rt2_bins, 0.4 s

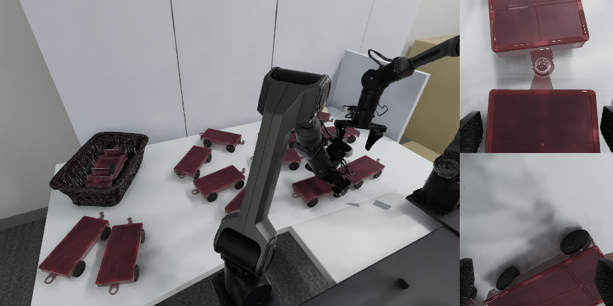R 257 -251 84, -10 14 -98, -52 -85 -7, 93. L 175 -94 37, 1 -58 -82, -100 -2 0, 93. Camera -229 435 569, 74 -33 -58, -41 -91 0

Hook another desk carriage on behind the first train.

0 144 119 129 122 121 186 16 130 109 152 123 128 127 16
